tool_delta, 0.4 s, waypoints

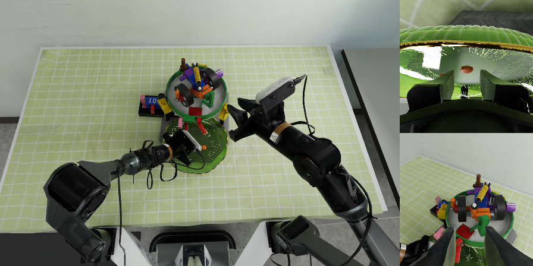R 104 491 292, -52 44 73, 81 -1 58, 25. L -15 830 320, 54 71 45, -64 0 77, 34. Camera 868, 3 91 41, 100 -3 0

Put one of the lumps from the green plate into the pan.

R500500500500500500501 L499500512500500500501
